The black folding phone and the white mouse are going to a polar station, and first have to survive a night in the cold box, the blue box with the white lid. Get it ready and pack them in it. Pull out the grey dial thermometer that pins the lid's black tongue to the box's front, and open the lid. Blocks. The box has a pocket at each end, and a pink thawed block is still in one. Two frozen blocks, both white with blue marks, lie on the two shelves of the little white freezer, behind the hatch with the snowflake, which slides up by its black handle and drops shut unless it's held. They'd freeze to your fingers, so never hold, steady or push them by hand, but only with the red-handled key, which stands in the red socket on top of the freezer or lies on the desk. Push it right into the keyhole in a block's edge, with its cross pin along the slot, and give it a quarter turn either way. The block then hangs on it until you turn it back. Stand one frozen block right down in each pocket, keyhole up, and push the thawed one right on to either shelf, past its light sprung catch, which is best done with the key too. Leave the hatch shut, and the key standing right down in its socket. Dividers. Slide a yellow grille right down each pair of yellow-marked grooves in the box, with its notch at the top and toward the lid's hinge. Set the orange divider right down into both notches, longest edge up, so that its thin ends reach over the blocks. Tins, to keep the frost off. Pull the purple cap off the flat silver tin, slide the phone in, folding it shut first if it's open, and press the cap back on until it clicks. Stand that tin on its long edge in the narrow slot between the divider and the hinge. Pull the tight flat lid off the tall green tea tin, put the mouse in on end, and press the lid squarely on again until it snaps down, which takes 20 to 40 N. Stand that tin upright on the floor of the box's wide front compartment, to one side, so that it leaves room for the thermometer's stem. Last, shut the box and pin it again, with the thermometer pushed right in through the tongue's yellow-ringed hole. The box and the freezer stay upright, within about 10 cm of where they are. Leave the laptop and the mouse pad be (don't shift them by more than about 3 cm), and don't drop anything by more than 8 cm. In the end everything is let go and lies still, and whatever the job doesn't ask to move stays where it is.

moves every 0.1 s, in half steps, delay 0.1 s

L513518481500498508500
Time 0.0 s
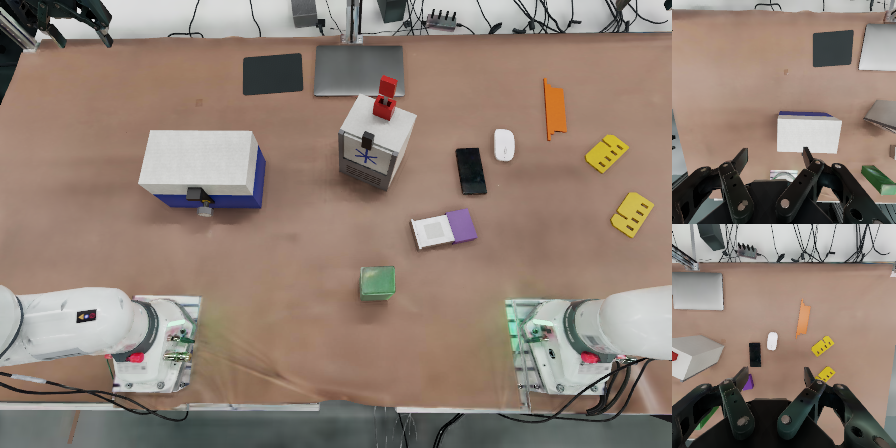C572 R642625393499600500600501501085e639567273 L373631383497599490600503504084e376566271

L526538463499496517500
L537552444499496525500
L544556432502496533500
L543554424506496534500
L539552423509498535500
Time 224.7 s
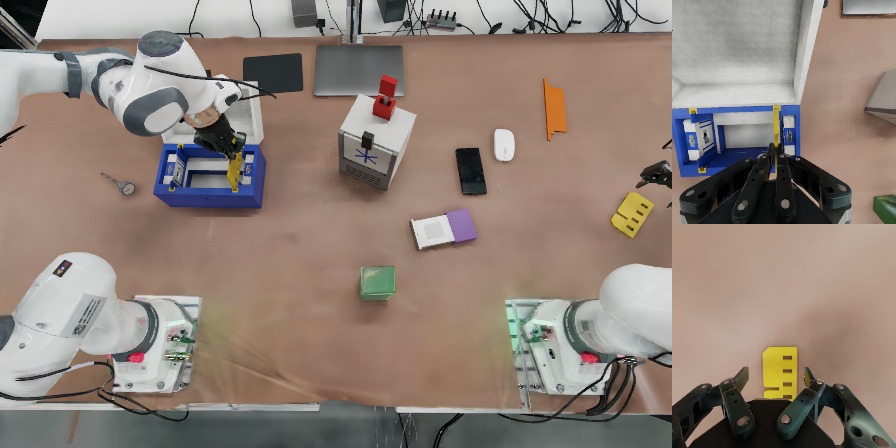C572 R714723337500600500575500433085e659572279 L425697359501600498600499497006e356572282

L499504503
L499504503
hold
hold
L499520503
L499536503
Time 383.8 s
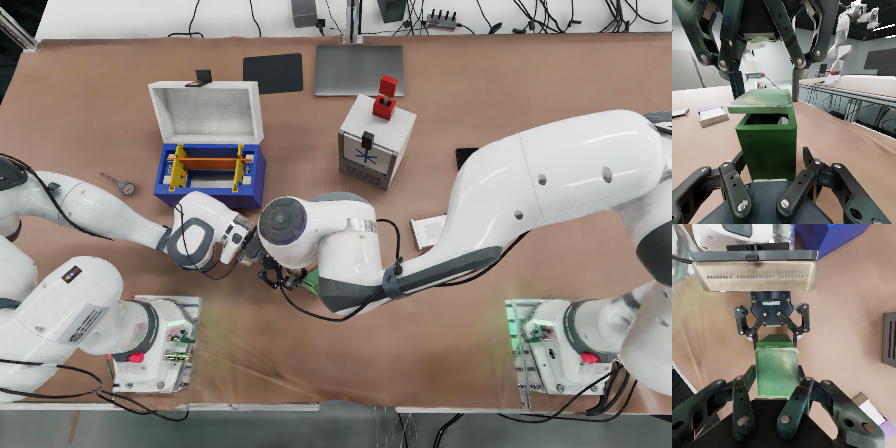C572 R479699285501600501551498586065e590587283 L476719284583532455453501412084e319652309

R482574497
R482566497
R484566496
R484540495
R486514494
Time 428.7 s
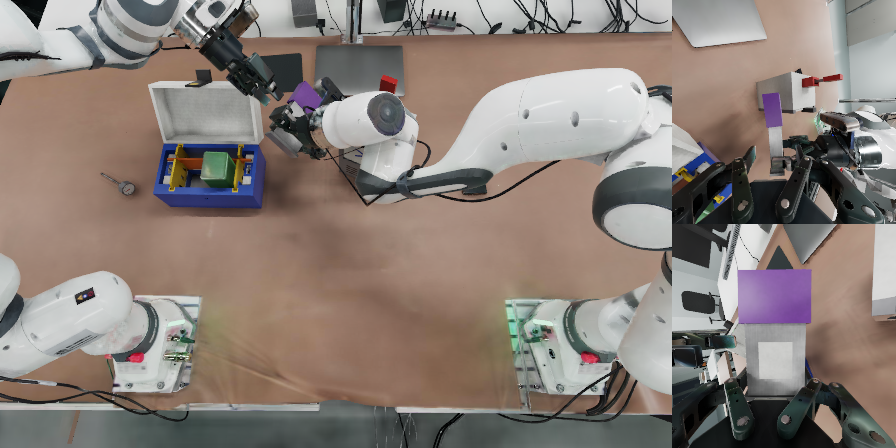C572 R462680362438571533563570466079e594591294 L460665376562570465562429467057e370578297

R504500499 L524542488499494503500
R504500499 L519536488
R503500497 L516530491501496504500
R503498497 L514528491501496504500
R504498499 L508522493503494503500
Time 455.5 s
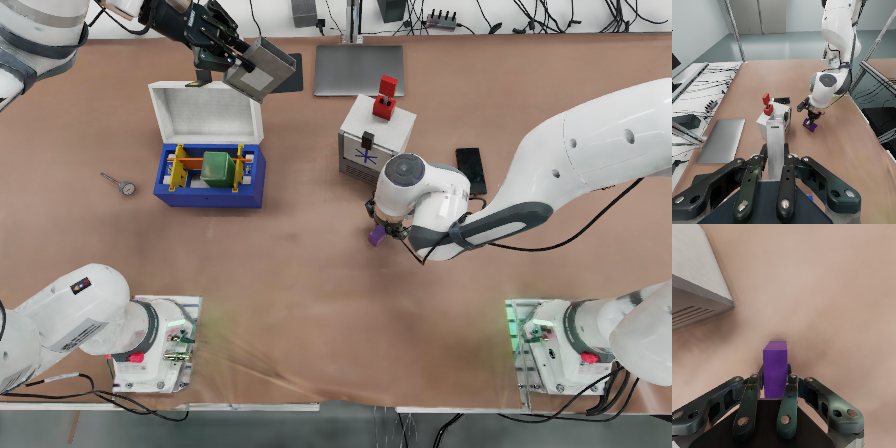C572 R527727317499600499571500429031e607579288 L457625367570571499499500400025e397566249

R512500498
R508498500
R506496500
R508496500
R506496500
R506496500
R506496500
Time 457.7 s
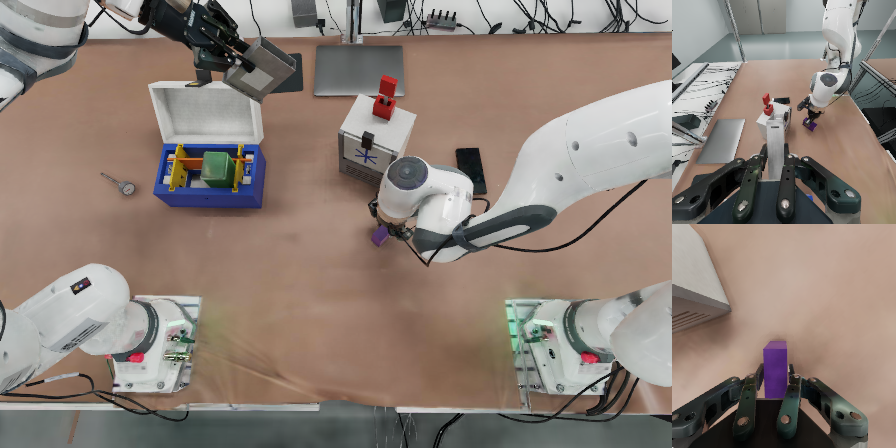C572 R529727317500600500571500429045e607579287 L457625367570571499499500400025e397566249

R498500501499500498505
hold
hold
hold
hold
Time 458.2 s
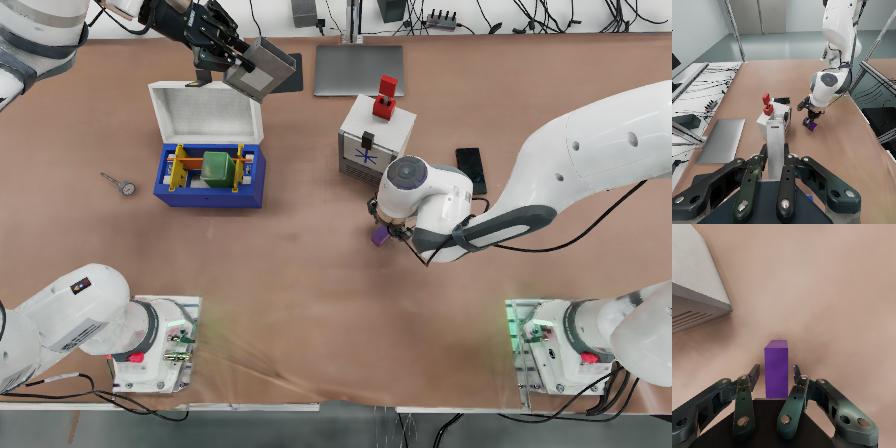C572 R529727317500600500571500429055e607579287 L457625367570571499499500400025e397566249

hold
hold
hold
R497504499
R497504499
R497504499
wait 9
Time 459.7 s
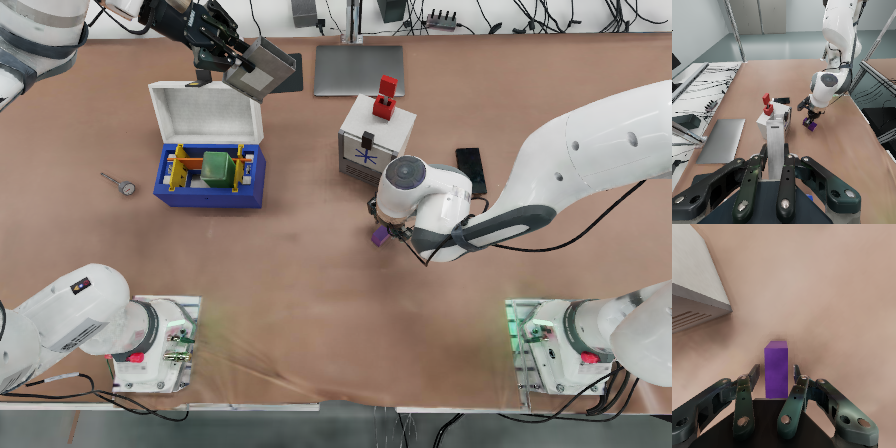C572 R529727317501600500571499429055e607579287 L457625367570571499499500400025e397566249

hold
R500456500499500503530
R500412500501500502530
R521386506504494501529
R548372512510486499517
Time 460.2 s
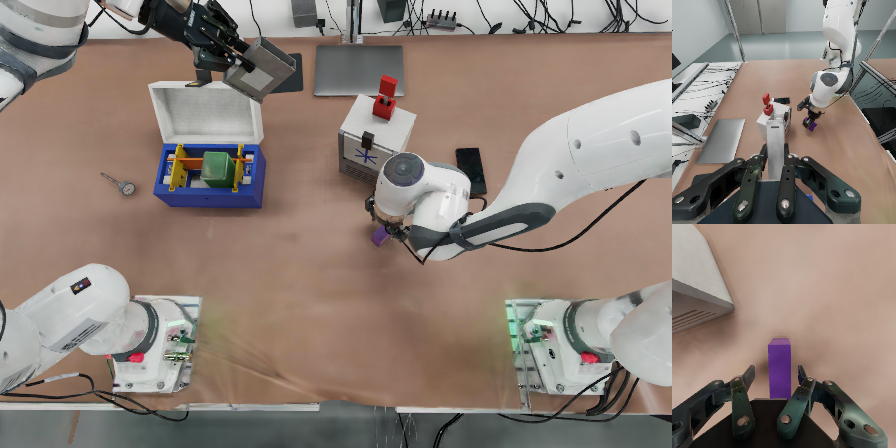C572 R527723317500600499570499429074e608578286 L457625367570571499499500400025e397566249

R582402521518480498506
R609438521522474497500
R620472517522474497500
R622488521522470497500
R622492529524468497500
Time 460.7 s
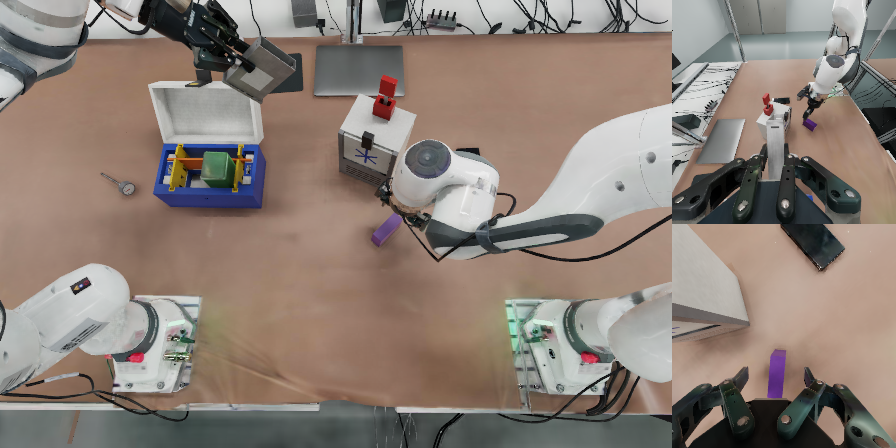C572 R537711322501600508578504437085e616570274 L457625367570571499499500400025e397566249

R619492532524468495500
R619488532524466495500
R617486533521466493500
R616486531521466493500
R616484531519464492500
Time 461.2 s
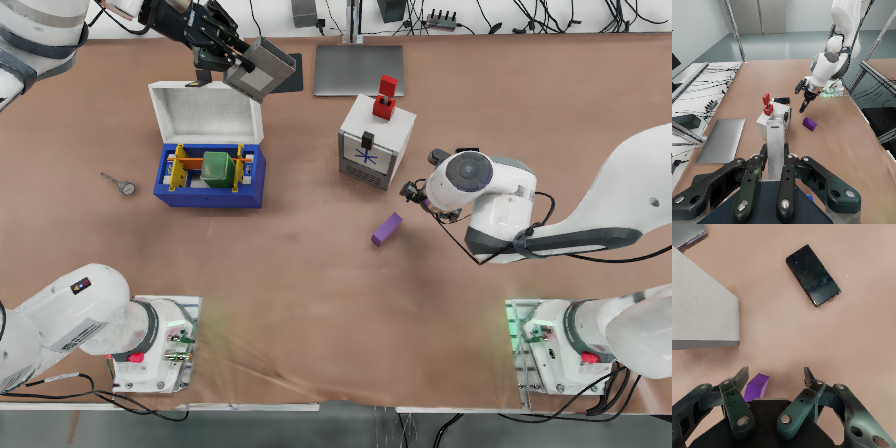C572 R554713328502598519588507453085e622567268 L457625367570571499499500400025e397566249

R616486529519464492500
R616486529517464493500
R615486527514464491500
R617486525512464492500
R614486523512464492500
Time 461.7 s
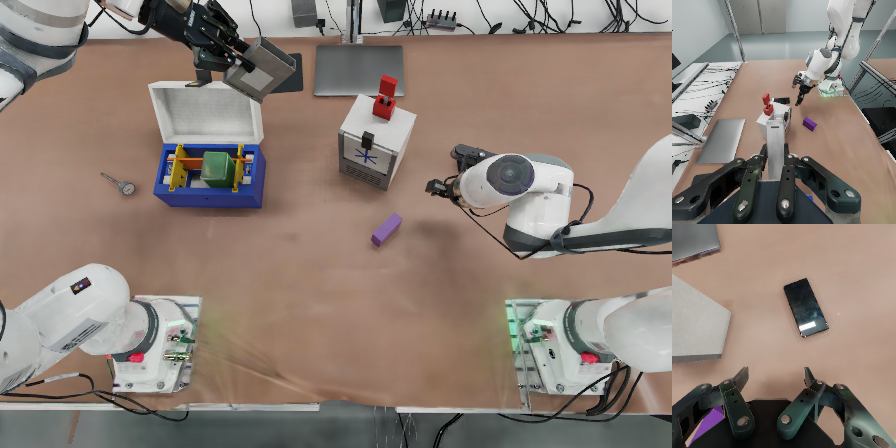C572 R572713335502596528596506472085e626566265 L457625367570571499499500400025e397566249

R611486522510464493500
R609488521510464491500
R600488517508466491500
R576488510506472494500
R552502505505480496500
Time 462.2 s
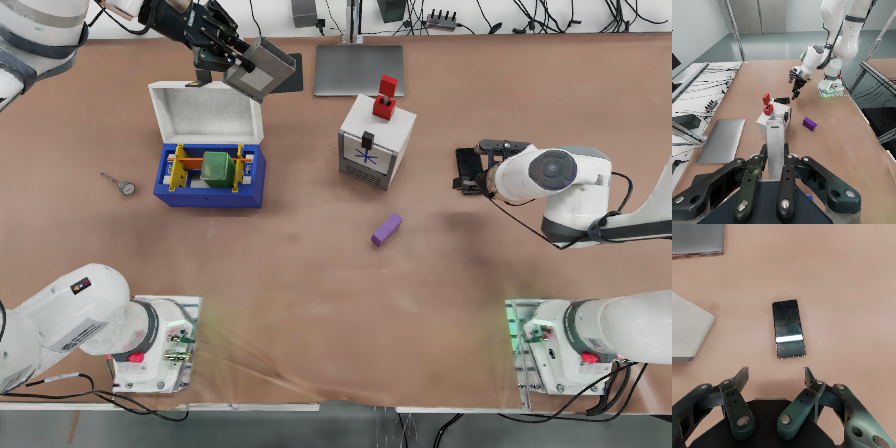C572 R590714342502595532600501492085e631565266 L457625367570571499499500400025e397566249

R534512502504486499500
R521522502503490501500
R510526505499494503500
R502530506497496503500
R497530503495496504500
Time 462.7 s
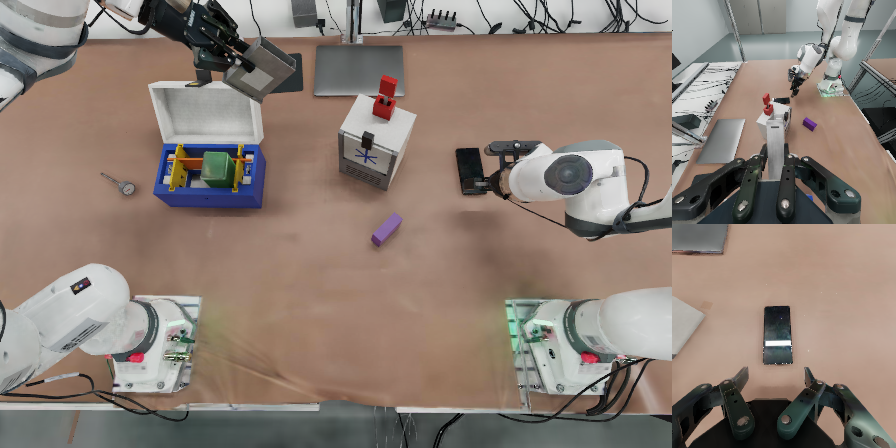C572 R597716344502593535600498499085e632566269 L457625367570571499499500400025e397566249

R499528503497496503500
R503526501497496503500
R505524503
R507522502
R506516498
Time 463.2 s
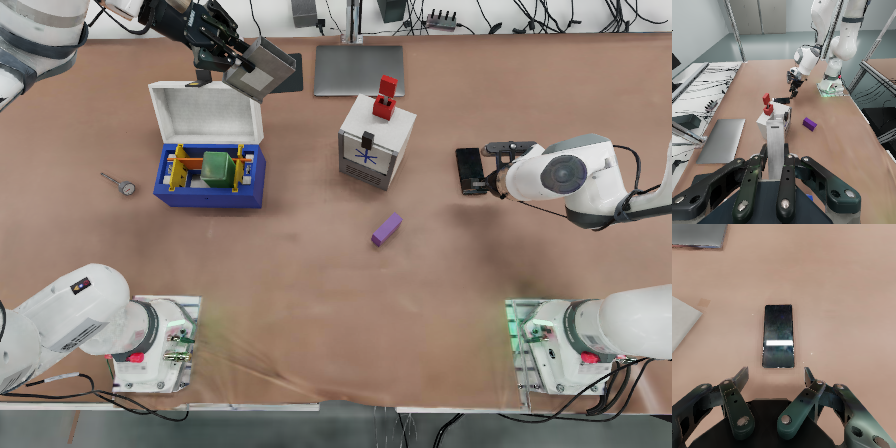C572 R597720346501594535600499501085e633568275 L457625367570571499499500400025e397566249

R505512494
R504508492
R506504492
R506502492
R506502492
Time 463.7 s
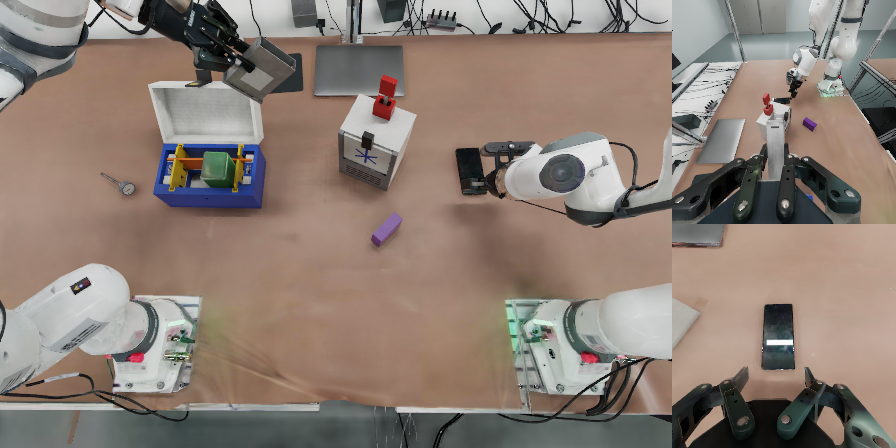C572 R597721347501594535600499501085e633568278 L457625367570571499499500400025e397566249

R506502492
R503502491
R499502490
R499502490
R498502492
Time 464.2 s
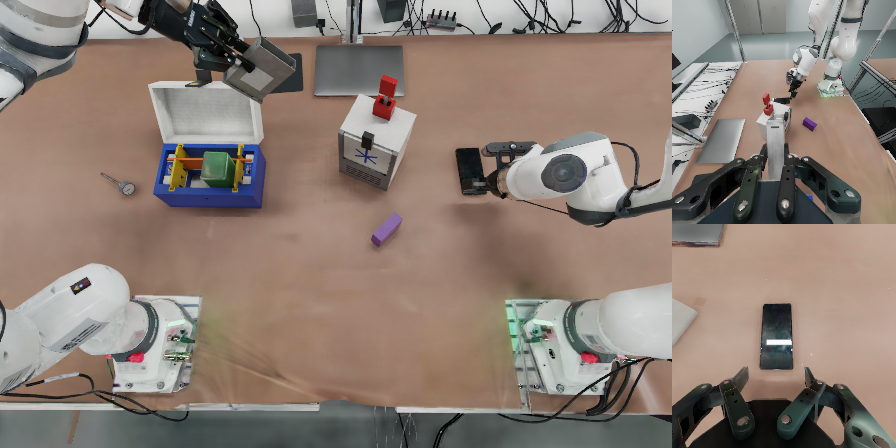C572 R598722347501594534600499501085e633568278 L457625367570571499499500400025e397566249

R498500494
hold
hold
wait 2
R499520509
R498536513
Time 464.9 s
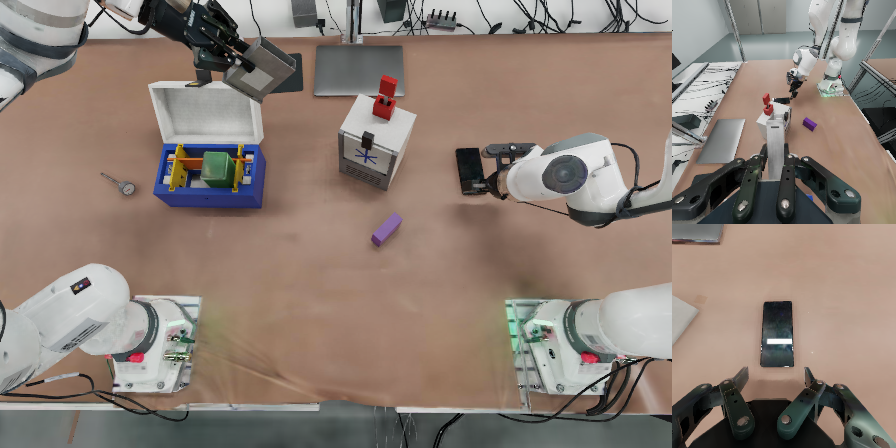C572 R598722345500594534600499501085e633569279 L457625367570571499499500400025e397566249

R495546518
R494550527
R490550530
R490544528
R489536526
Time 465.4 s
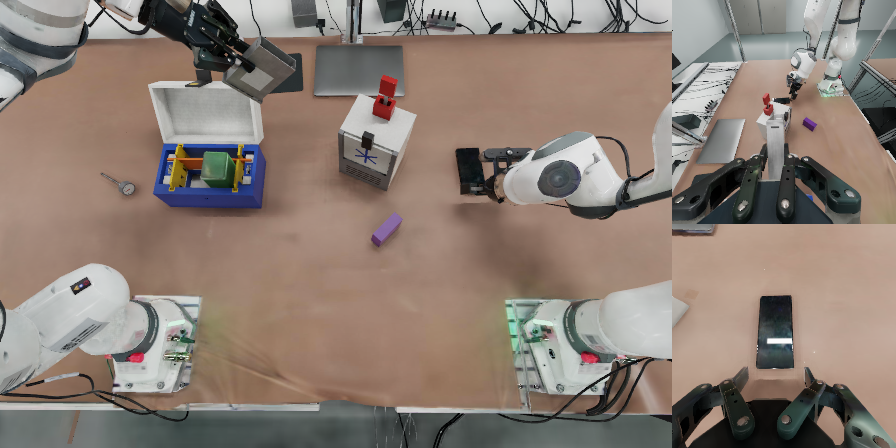C572 R598728346500594533600500501085e633572286 L457625367570571499499500400025e397566249

R491528524
R491522524
R493520523
R493520523
R492518521
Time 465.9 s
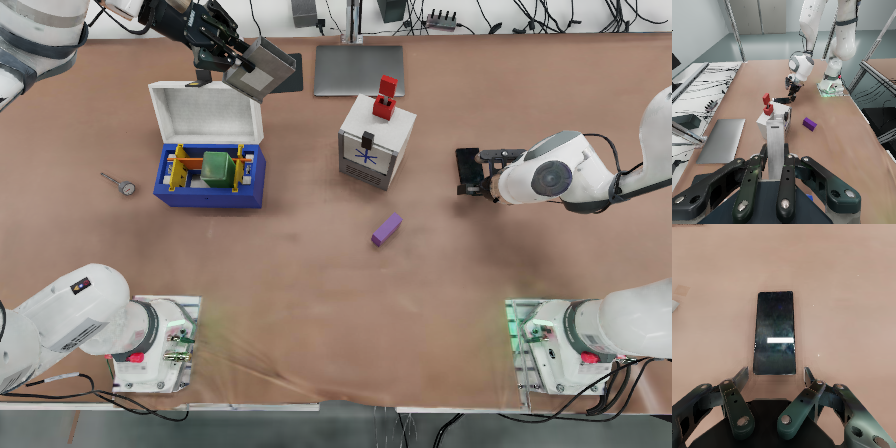C572 R598733348500595532600500501085e634575292 L457625367570571499499500400025e397566249

R491514519
R493510517
R492506515
R492504515
R493502513
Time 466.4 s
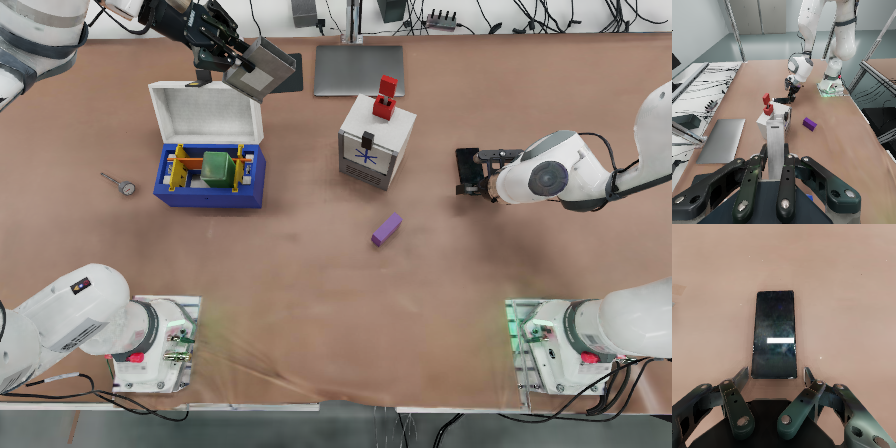C572 R598735349500594533600500501085e634576294 L457625367570571499499500400025e397566249

R496502508
R499502504
hold
hold
R501500497500502500460
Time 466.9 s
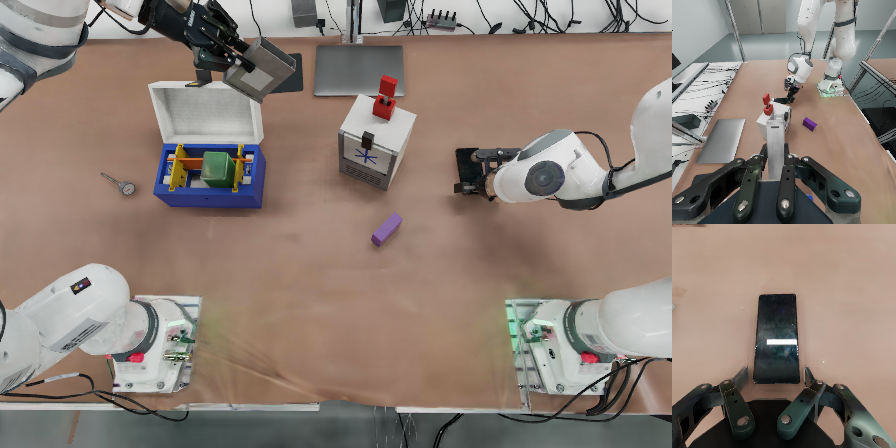C572 R597735350500594534600499501085e634577295 L457625367570571499499500400025e397566249

R499498498500502500460
R499498498500502500460
R501498497500500500460
R501498497500500500460
R501498497500500500460
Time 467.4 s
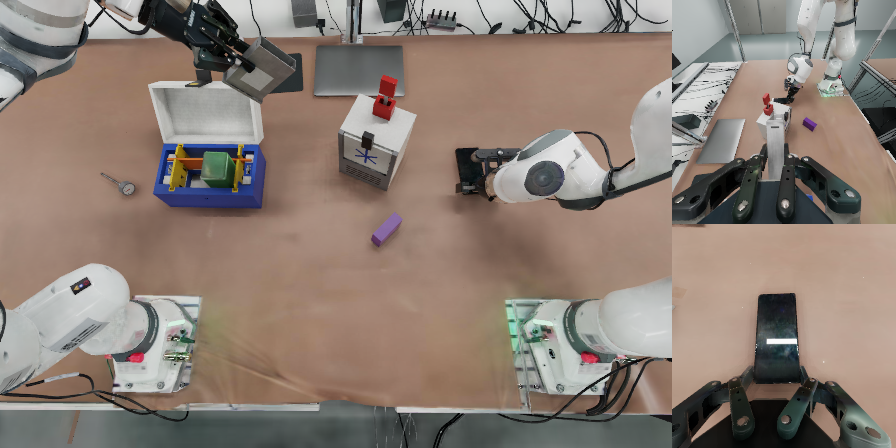C572 R597735350500594534600500501072e634576295 L457625367570571499499500400025e397566249

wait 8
R501476497 L498524480492504502490
R501454497 L498546461484510503490
R499434498 L495566443478514505490
R489410493506494494490 L493578435475518506490
R482392489515490489490 L492580433475520506490
R472382484521486485490 L493578435475522506490
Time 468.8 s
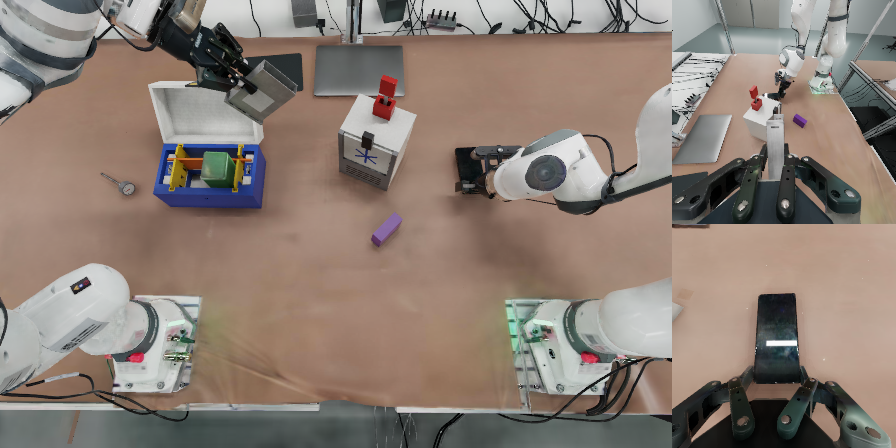C572 R595732349500595532600500501072e634575292 L457632361568572491495492400025e397566249

R459380475526482482490 L494576435474524504490
R456384472529480478490 L494576435473524502490
R456390472530480476490 L494574435473526502490
R458392471528480475490 L494574435475526499490
R456392474526480475490 L496572432475528499490
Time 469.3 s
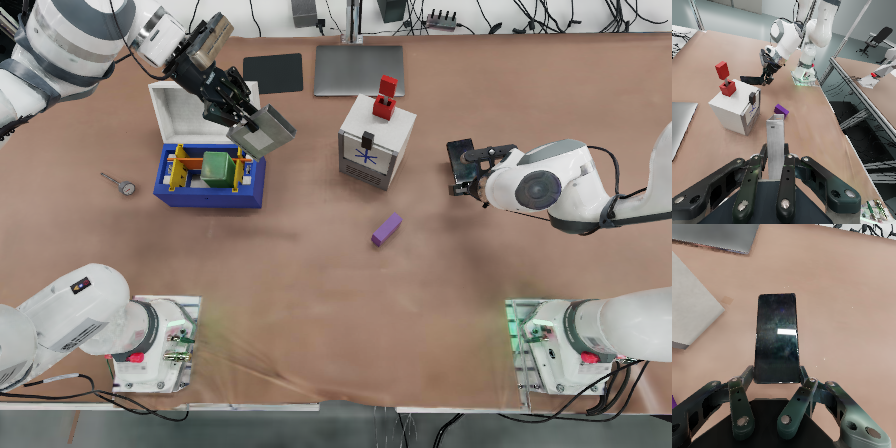C572 R586716344505590543599489511072e629567270 L455647347561574471485475404025e395566253

R456392474526478475490 L496572432474528498490
R470412484522484483490 L499552448480522496490
R469412482519484481490 L499550448480522496490
R467412481517484480490 L497554444477524494490
R457404476518480478490 L496564434475526495490
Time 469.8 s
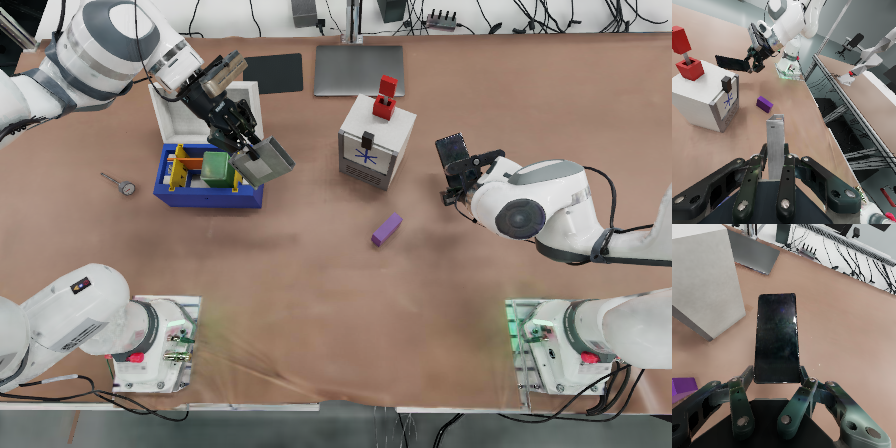C572 R578703339511584554595475520072e628564251 L454659337556571456477463410025e390565260

R462416480516484485490 L500550448479522494490
R462412478516482483490 L504552444479522492490
R461410474513482481490 L503558443479522494490
R453402471512478477490 L504568432475524495490
R459416477512482484490 L508556445481520493490
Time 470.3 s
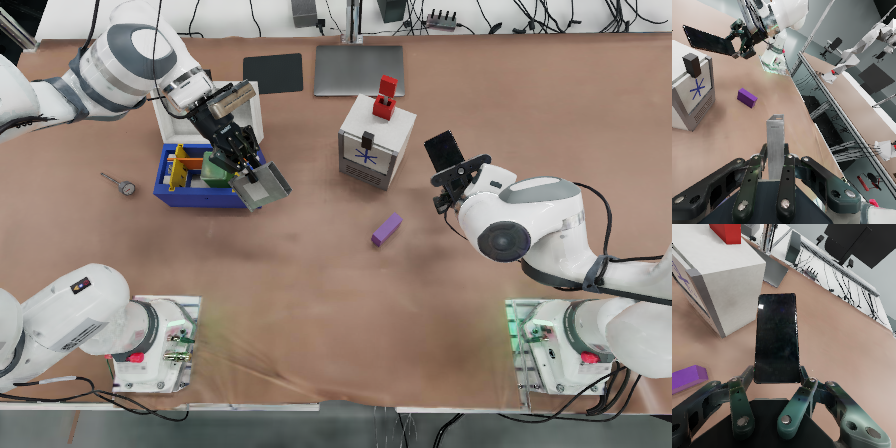C572 R571693334515578561588462528072e631565241 L451668328550565443469452418025e384566268

R453412477509480482490 L510560445479520494490
R450412474507480481490 L509564441478520496490
R444408469504476478490 L508572431476522497490
R435408466501474477490 L512578423472522498490
R434410462499472477490 L511580421473520500490e463546604
